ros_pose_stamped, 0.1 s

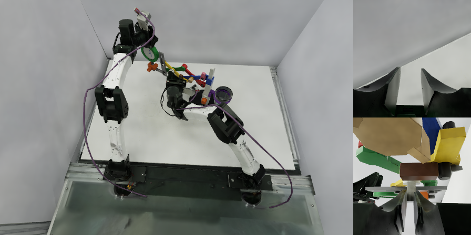R 496 109 186, 100 -7 1, 1 0 -100, 12. L 635 207 303, 85 -49 -20, -49 -87 5, 31. Camera -159 42 930, 47 3 -88, 6 -100 0
right_pose: {position: {x: 0.4957, y: 0.1092, z: 0.1863}, orientation: {x: -0.479, y: 0.515, z: -0.518, w: 0.486}}
right_gripper: {position: 0.0116}
left_pose: {position: {x: 0.6351, y: 0.2073, z: 0.3029}, orientation: {x: 0.752, y: -0.182, z: 0.606, w: 0.182}}
left_gripper: {position: 0.0314}

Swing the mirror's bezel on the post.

right_pose: {position: {x: 0.4960, y: 0.1091, z: 0.1864}, orientation: {x: -0.478, y: 0.515, z: -0.518, w: 0.487}}
right_gripper: {position: 0.0000}
left_pose: {position: {x: 0.6313, y: 0.2128, z: 0.3028}, orientation: {x: 0.756, y: -0.175, z: 0.602, w: 0.189}}
left_gripper: {position: 0.0465}
